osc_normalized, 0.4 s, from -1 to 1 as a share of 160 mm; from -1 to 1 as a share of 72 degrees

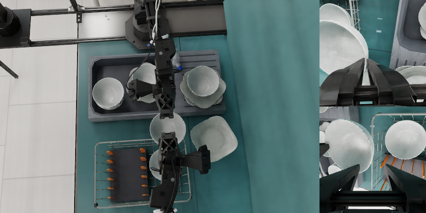R 51 -137 260, 1 40 -92, 1 -92 -40, 42. L 53 7 230, 1 -32 -95, 0 95 -32, 2. Camera 14 -285 1275, 2 29 -96, 100 -6 0

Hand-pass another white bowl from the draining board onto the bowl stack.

[0.002, -0.002, -0.001, 0.000, 0.000, 0.000, -0.35, -0.002, 0.000, -0.004, 0.000, 0.000, 0.000, 1.00]
